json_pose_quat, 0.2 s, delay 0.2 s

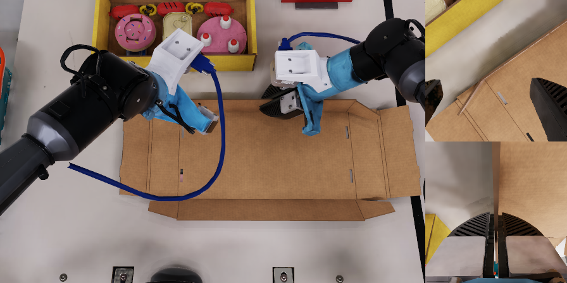R 378 -128 180, -4 61 -79, -100 0 5, 2. L 366 35 225, 30 -21 -93, -57 -82 0, 95. Camera 122 -29 834, 27 1 -96, 0 -100 -1
{"right": {"position": [0.378, -0.128, 0.180], "rotation": [0.212, -0.662, 0.675, 0.247], "gripper": 0.002}, "left": {"position": [0.366, 0.035, 0.225], "rotation": [0.054, 0.938, -0.294, 0.176], "gripper": 0.095}}

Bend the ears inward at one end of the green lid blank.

{"right": {"position": [0.377, -0.128, 0.181], "rotation": [0.215, -0.663, 0.674, 0.245], "gripper": 0.000}, "left": {"position": [0.363, 0.035, 0.183], "rotation": [0.046, 0.942, -0.297, 0.149], "gripper": 0.096}}
